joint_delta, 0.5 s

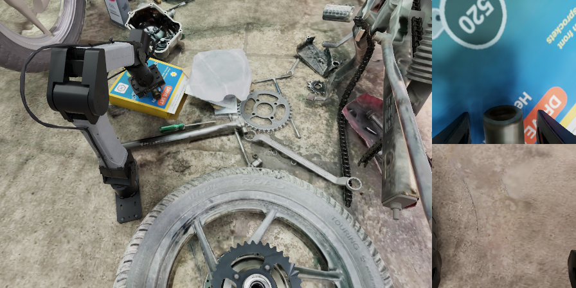R joints -14 76 99 -83 -6 -11, 273 -449 309, 49 -2 -87, -3 -100 1, 98. L joints 69 92 59 -37 3 -36, 130 724 66, 16 30 -94, 95 21 23, 53. Camera 184 6 779, 12 53 -84, 97 -24 -1

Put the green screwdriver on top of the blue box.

R500500500500500500501 L509435569365526627501
